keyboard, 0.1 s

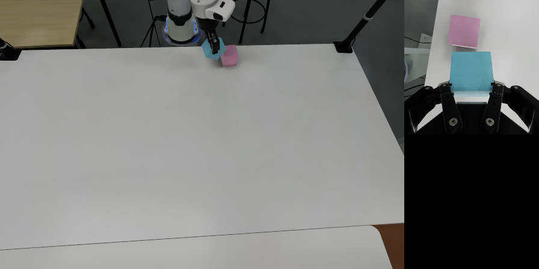R 59 629 674, 18 98 10, 29 4 -96, 54. Camera 753, 3 91 42, 100 -3 0

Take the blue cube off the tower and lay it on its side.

> a7 f5 s7 i1 q1 l5 x40
